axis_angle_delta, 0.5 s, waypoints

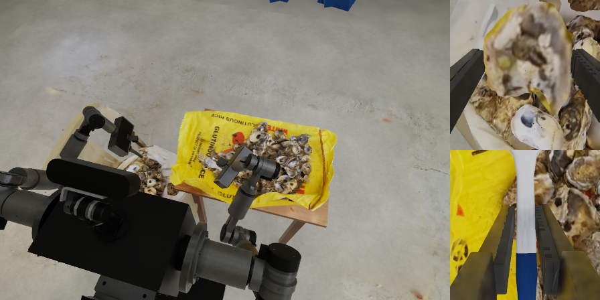R 384 -139 111, 27 36 -89, 92 -37 13, 12. L 435 281 12, 9 -37 -92, -96 -27 1, 48. Camera -84 -272 1069, 51 13 -85, 25 -97 0

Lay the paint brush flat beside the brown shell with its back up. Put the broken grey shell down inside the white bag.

right position: -3.8 0.5 -6.6; rotation: 0.27 0.94 -0.22 2.1; gripper: 0.0
left position: -0.8 2.0 -10.7; rotation: 0.44 0.13 0.89 15.0; gripper: 0.4
